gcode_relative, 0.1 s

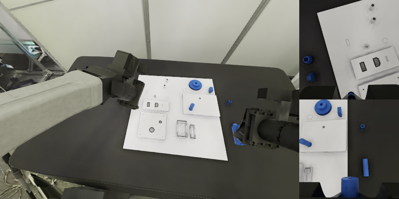R 260 -256 94, 53 6 -84, -5 -99 -10, 29. L 364 109 68, 45 -17 -88, -32 -95 2, 10. Camera 123 10 512, 53 8 -84, 8 -100 -4

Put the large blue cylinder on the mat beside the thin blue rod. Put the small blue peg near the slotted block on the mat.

T1 G91 G1 X-3.8 Y-9.2 Z-4.1 A-1.1 B0.1 C-0.2 S18.6
T2 G91 G1 X-8.6 Y13.4 Z-1.2 A0.0 B0.2 C1.3 S0.0
